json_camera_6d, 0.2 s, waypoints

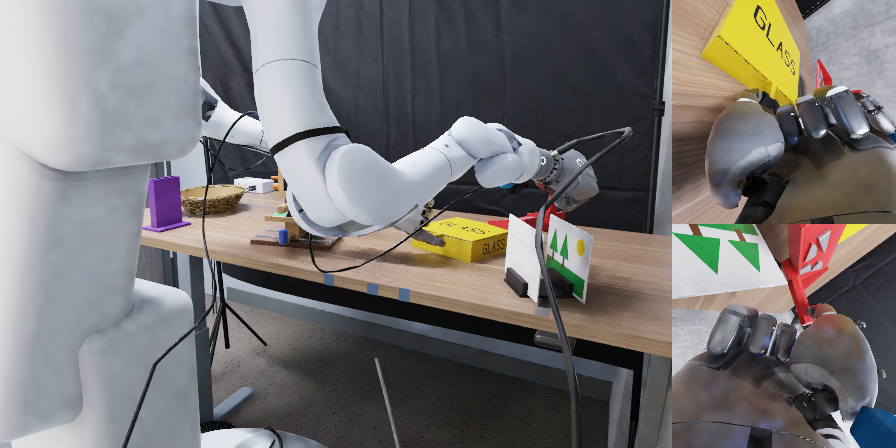R 438 -69 1007, 14 38 91, -97 -12 20, 17, tips -44 -153 233, -41 -177 233, -20 -146 137, 1 -147 132, 19 -153 122. L 218 35 1141, 68 40 62, 64 9 -76, 22, tips -33 154 231, -33 185 232, -8 146 136, 12 148 131, 31 154 121. Camera 336, 1 -97 -23
{"right": {"position": [0.438, -0.069, 1.007], "rotation": [-0.188, 0.916, -0.355, -0.973, -0.124, 0.195], "gripper": 0.017, "thumb": [-0.044, -0.153, 0.233], "index": [-0.041, -0.177, 0.233], "middle": [-0.020, -0.146, 0.137], "ring": [0.001, -0.147, 0.132], "little": [0.019, -0.153, 0.122]}, "left": {"position": [0.218, 0.035, 1.141], "rotation": [0.363, -0.912, 0.194, 0.642, 0.093, -0.761], "gripper": 0.022, "thumb": [-0.033, 0.154, 0.231], "index": [-0.033, 0.185, 0.232], "middle": [-0.008, 0.146, 0.136], "ring": [0.012, 0.148, 0.131], "little": [0.031, 0.154, 0.121]}}

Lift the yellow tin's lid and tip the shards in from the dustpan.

{"right": {"position": [0.438, -0.069, 1.007], "rotation": [-0.188, 0.917, -0.353, -0.973, -0.125, 0.195], "gripper": 0.000, "thumb": [-0.044, -0.152, 0.233], "index": [-0.041, -0.176, 0.233], "middle": [-0.020, -0.146, 0.137], "ring": [0.001, -0.147, 0.132], "little": [0.019, -0.153, 0.122]}, "left": {"position": [0.218, 0.036, 1.141], "rotation": [0.363, -0.912, 0.193, 0.642, 0.094, -0.761], "gripper": 0.000, "thumb": [-0.033, 0.153, 0.231], "index": [-0.033, 0.185, 0.232], "middle": [-0.008, 0.146, 0.136], "ring": [0.012, 0.148, 0.131], "little": [0.031, 0.154, 0.121]}}
